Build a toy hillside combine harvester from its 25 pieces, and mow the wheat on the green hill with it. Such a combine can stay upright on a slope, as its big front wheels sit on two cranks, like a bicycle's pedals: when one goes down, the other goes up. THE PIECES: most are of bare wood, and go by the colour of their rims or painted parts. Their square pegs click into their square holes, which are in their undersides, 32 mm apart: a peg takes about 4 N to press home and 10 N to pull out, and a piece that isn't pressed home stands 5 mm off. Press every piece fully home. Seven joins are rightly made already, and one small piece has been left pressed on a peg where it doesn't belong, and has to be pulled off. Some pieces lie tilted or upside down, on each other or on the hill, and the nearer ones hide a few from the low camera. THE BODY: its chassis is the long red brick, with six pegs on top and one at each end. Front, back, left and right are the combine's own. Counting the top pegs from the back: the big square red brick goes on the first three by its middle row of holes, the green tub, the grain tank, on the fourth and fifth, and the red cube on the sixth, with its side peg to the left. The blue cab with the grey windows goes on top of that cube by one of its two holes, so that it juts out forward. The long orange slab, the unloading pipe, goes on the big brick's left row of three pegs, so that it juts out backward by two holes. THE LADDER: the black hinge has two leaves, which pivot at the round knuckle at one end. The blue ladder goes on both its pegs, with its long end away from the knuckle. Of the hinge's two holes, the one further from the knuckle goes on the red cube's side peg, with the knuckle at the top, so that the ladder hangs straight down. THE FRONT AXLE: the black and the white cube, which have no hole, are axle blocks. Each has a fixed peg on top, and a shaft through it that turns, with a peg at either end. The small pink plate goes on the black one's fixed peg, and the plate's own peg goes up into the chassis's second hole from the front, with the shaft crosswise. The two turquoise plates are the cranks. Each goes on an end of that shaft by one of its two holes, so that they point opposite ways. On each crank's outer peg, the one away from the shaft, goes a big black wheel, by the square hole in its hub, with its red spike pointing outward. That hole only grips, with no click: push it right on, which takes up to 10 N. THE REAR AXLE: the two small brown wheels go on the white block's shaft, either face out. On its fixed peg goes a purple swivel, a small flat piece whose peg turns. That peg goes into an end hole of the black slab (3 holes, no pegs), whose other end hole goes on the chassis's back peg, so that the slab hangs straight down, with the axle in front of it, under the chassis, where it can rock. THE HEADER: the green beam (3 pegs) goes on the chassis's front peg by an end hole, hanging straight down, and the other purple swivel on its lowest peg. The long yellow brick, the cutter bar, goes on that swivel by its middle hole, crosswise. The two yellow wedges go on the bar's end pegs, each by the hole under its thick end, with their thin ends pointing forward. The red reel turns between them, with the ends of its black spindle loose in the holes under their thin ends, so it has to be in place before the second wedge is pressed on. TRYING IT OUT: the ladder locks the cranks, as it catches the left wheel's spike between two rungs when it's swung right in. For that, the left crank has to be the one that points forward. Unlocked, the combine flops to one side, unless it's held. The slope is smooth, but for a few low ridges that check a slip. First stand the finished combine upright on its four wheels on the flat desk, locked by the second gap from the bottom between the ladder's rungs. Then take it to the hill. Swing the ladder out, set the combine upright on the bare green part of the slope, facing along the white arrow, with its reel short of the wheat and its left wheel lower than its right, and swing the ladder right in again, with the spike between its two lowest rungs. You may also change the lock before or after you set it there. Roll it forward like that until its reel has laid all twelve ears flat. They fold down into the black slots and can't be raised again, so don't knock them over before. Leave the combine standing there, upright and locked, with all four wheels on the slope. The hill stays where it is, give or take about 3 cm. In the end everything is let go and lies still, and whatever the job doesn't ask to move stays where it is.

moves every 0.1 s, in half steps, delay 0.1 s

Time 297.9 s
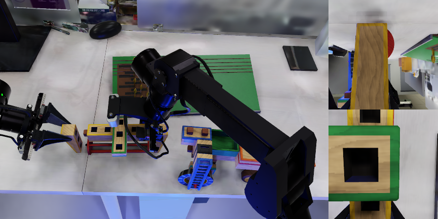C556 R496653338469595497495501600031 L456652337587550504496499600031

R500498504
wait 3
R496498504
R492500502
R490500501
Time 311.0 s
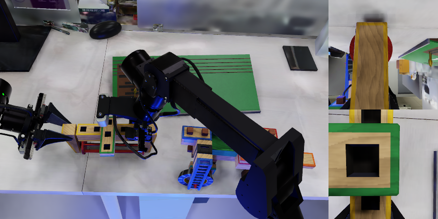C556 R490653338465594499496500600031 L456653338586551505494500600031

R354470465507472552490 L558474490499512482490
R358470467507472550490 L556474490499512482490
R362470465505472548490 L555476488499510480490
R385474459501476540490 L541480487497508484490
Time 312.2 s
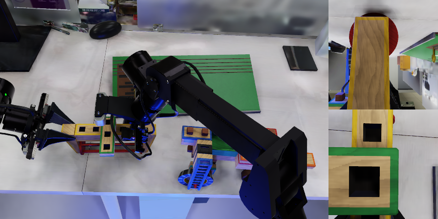C556 R486653338456590497493500600031 L459651338588548504495502600031

R524516504499504488490 L488508505502498506490
R524516504499504488490 L488508505502498506490
R522516505499504488490 L488508505500500506490
R520514505501504488490 L490508503500500506490
R520514503501504488490 L490508503500500506490
R520512501499502490490 L490508503500500506490
R520512503499502490490 L490508503
R510506499500502496490 L496504500500500502490
R500500498500500500490 L500500500500500500490
R500502498500500500521
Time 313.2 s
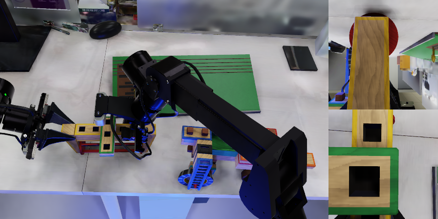C556 R486653338456590497493500600031 L458651338588548504494502600031

R502502500500500498521
R502502500500500498518
R496496506 L504500496
R495494508 L504500496
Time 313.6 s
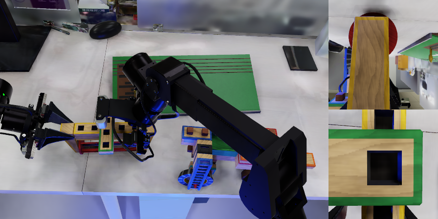C556 R487654337458591495492502600051 L458651338588548505493502600031

R495494510 L504500496
R495494508
R499486508
R504476506
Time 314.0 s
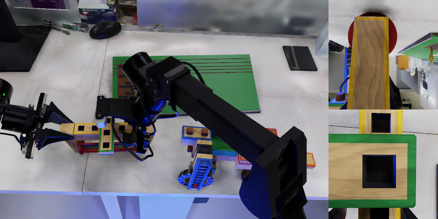C556 R487654337457590496492501600051 L458651338588548505493502600031

R516454503
R526438498
R528432498502498498500
R526432496506492498500
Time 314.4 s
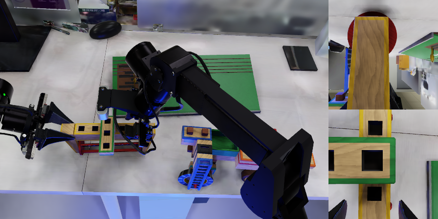C556 R489646338457590497493500600051 L458651338588548505494502600031

R516454493517478491500
R505480492527466482500
R493500490537454476500
R485508491542446473500
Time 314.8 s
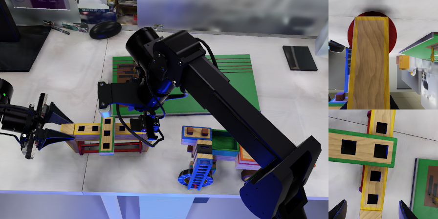C556 R490638338463593503478488597051 L458651338588548504494502600031

R486510495544442471500
R486502497546442471500
R484490499546442471500
R482486497546442469500
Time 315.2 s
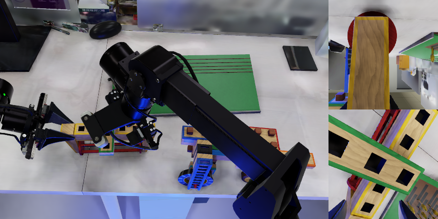C556 R487641335477596517442472577051 L458651338588548504494502600031

R482484495546444467500
R484480495546444465500
R482476495544444463500
R482472493544446461500
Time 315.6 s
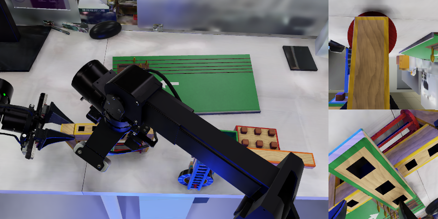C556 R483639333487592536414472542051 L458651338588548504494502600031

R483470491542448459500
R483468491541450457500
R488478499534460464500
R490488507528470470500
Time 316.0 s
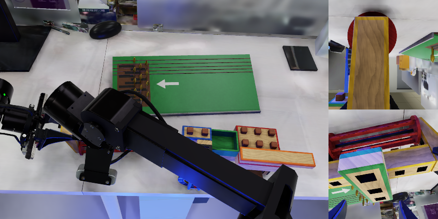C556 R479636330493584553401489505051 L458651338588548504494502600031

R497496512517482483500
R501500518509492491500
R503498512
R504494508
